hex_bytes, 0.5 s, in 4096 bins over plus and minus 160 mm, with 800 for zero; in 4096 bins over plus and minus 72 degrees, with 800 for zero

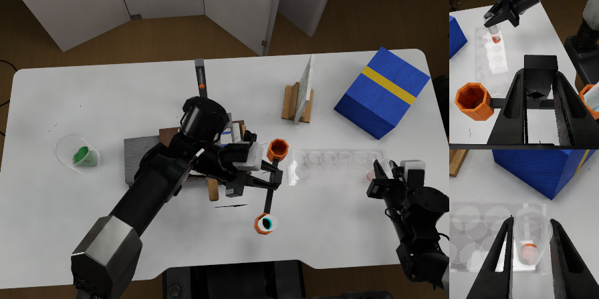R 373 785 208, 1 44 90, 100 0 0, 29. L 90 642 145, 92 35 -19, -20 0 -98, 26. Camera 895, 0 95 30, 100 0 0

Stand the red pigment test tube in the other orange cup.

A9C7FD6C68047EC7FEE3E800800800800800800FFF
